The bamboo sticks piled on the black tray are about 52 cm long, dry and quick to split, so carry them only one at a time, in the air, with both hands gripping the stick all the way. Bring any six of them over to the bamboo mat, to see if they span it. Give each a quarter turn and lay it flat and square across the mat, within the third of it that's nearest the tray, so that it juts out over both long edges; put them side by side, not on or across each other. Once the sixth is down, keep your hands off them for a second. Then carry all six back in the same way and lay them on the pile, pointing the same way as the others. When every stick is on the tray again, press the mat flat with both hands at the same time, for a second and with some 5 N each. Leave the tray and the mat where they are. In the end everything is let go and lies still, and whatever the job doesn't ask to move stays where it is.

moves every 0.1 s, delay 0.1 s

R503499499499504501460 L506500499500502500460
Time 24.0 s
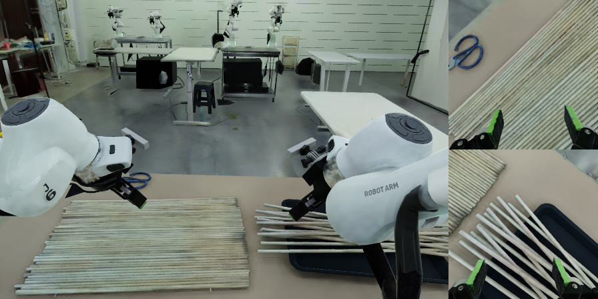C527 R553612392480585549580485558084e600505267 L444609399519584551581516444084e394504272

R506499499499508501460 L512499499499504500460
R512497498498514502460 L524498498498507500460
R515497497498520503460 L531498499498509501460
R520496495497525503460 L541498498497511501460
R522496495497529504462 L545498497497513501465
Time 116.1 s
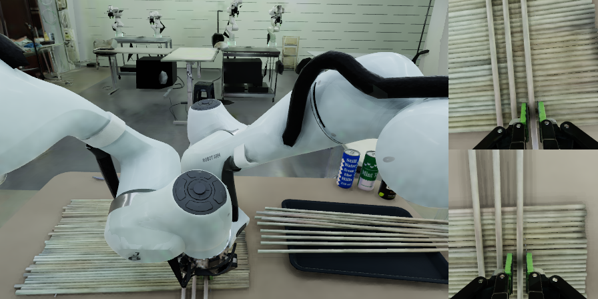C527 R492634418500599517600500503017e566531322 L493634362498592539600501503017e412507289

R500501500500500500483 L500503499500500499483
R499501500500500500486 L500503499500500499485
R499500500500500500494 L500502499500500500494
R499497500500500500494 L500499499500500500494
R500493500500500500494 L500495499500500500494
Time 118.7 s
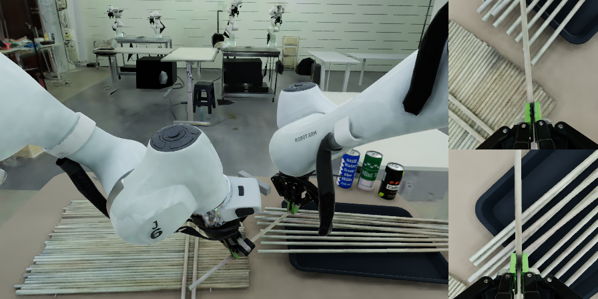C527 R558621403513599510562500421006e591509296 L514621368531592525562501422006e413508290

R564501484500525499494 L538500525499525501494
R564500484500525500494 L543499529499526501494
R564499484500525499494 L546500531499526500494
R563501483500525499494 L551502532498525500494
R562503483500524499494 L554503532498525500494
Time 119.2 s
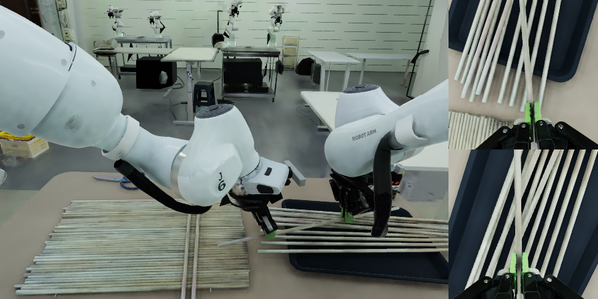C527 R592622394517599503518500402006e599506287 L536621383539592509519501402006e427519307

R553505486500520500494 L550505529499521500494
R544507489501517500494 L543506525499518500494
R529509492500512499494 L530507517500512501494
R521510494500509499494 L523507513499509501494
R512510497500505499494 L514507508500505501494
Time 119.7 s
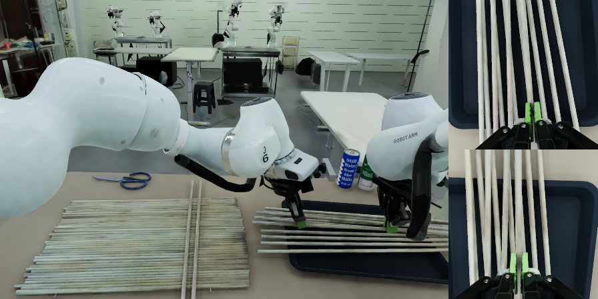C527 R613626389517598498489500401006e603505285 L557626395539592496489500401006e439537323

R507510499500503500494 L509507505500503500494
R502508499 L503505502
R500506499 L501502501
R499504500500500500514 L500500501501501500514
R499503500500500500511 L500500501501501500511
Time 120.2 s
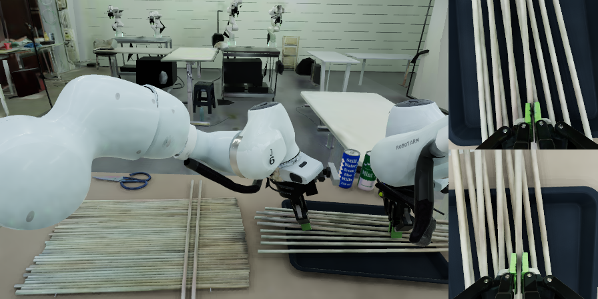C527 R615628389517598497487500401006e603506286 L558629396539592495488500401006e442542326

R499502499500500500510 L500499501500500500511
hold
hold
hold
hold
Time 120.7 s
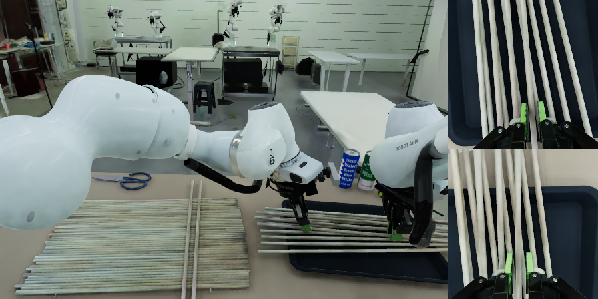C527 R614629388517599498487500401017e603506285 L559628396539592495487500401017e441541325

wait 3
R500493500 L500493500
R500486500 L500486500
R494481501500498500500 L492482496500498500500
R488483503500495500500 L485483492500495500500
R474489506499490500500 L471488484500490500500
R466492508499487500500 L463492479500486500500
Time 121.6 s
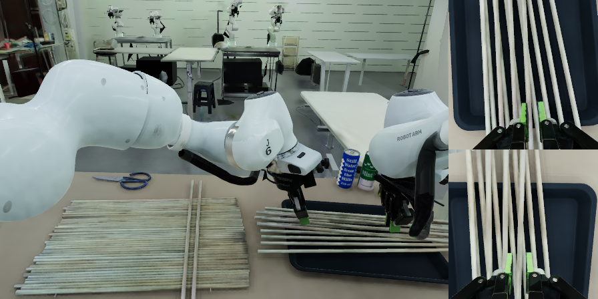C527 R609622390517599500496500400017e602505283 L553621393539592497495499400017e436533320

R452495511499483500500 L451496473501482500500
R446497513499479500500 L446498469501478500500
R441500515500478500500 L445500466501477500500
R441500516500478500500 L448500467501477499500
R441501516500477500500 L454500470501476499500
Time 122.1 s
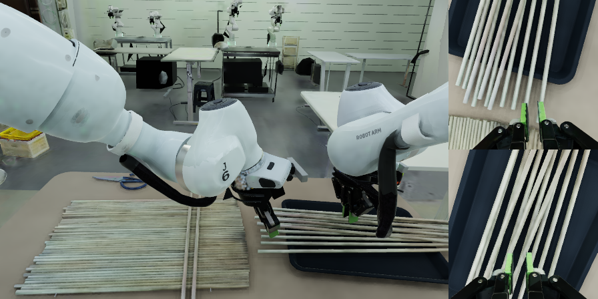C527 R576620397516598507539500408017e596506289 L525619376536592514538499407017e420513300

R440500516499477500500 L456501472501476500500
R441501516499478500500 L461500474501477500500
R441501516499478500500 L463499476501477500500
R440500516500478500500 L466499480501476500500
R441500516500478500500 L470499481501476500500
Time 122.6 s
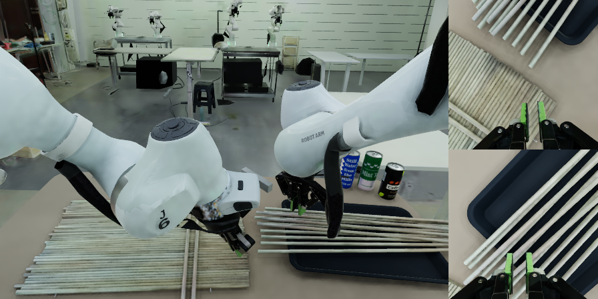C527 R544620404512598513574500433017e587510298 L506619364527592528574500432017e409506285

R441500516499478500500 L474500485501477500500
R440501516499477500500 L474500487500477501500
R440500515499477500500 L477499492500477500500
R440500515499478500500 L479499494501477500500
R441501516499478500500 L481502498501477500500
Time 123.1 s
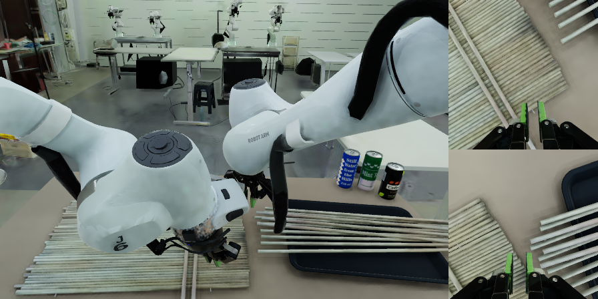C527 R515620411506598517594500466017e577517308 L496619359514592536594499466017e404504278

R440503516499478500500 L482503501501477501500
R448507513499481499500 L486506505500480500500
R455509511499483499500 L488511507500482500500
R468512509500488499500 L492516506500487500500
R477513508500491500500 L495517505501491500500
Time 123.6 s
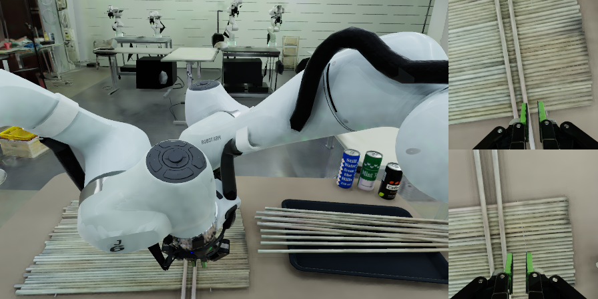C527 R489624416500599517600500500017e567528319 L488624361500592539600500500017e405505277

R487510505500494499500 L497512503500494500500
R491508503 L497510503500497500500
R497504501 L499505502
L500502500
hold
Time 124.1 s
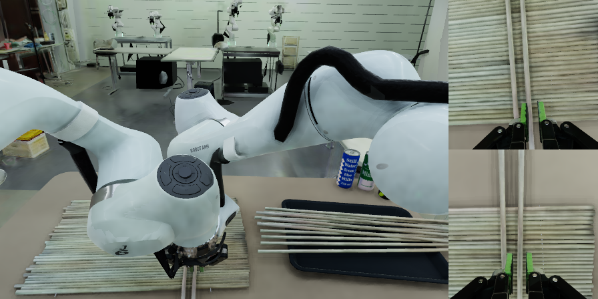C527 R485628417499598517600500505017e564532322 L488628362497592539600501505017e407505281

hold
hold
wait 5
R500508500 L498508500
R500516500500501500500 L496516499500502500500
R500518501 L497519500
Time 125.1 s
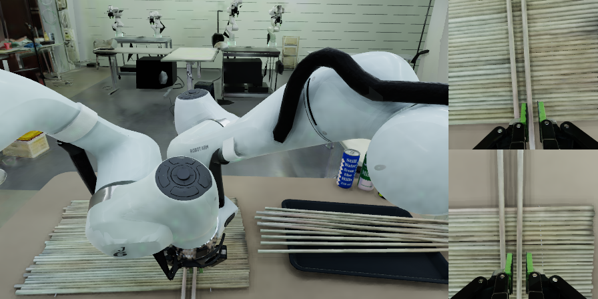C527 R485631417500599517600499504017e563533322 L487631361498592539600501504017e408505282

R500514501 L500515501
R500506500 L502506502
R500503500 L502504501
R500501500500501501483 L501503501500500500483
R500501500500501501483 L501503500500500500483
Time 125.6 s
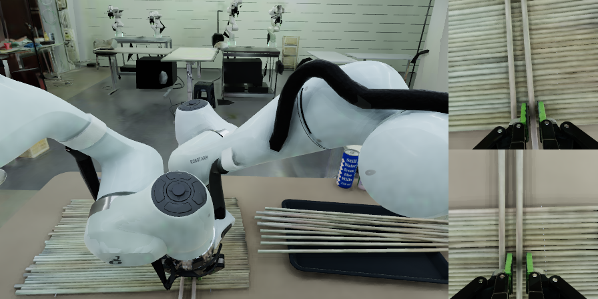C527 R485634418500599517600499503010e562534323 L486634362498592539600500504011e409506285

R499501499500500501486 L501503500500500500485
R500500499500500500494 L501503500500500500494
R500497499500500500494 L501499500499500500494
R500494499500500500494 L501495500499500500494
R500486499 L501488500
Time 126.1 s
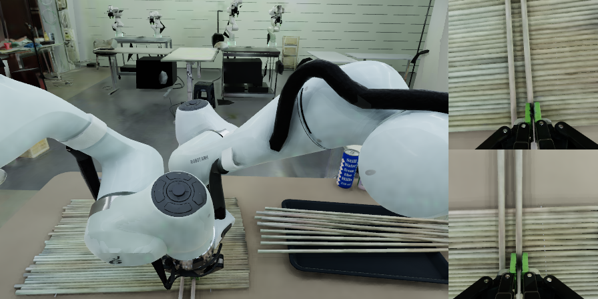C527 R485633418500598517600499503006e563534323 L487633362499592539600500504006e409506284

R500481499 L500482499
R499487499 L500488499
R499497499 L499497499
R499503499 L500502499
L500501500
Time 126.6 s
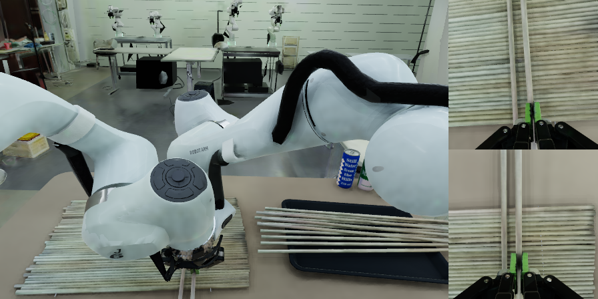C527 R485630418500599517600499503006e563532322 L487630361499592539600500504006e407505281

hold
hold
R508493498500503500494 L502492498500504500494
R515488496500506500494 L504485496500507500494
R530485491500511501494 L508481492500511499494
R539488488500514501494 L510483490500514500494
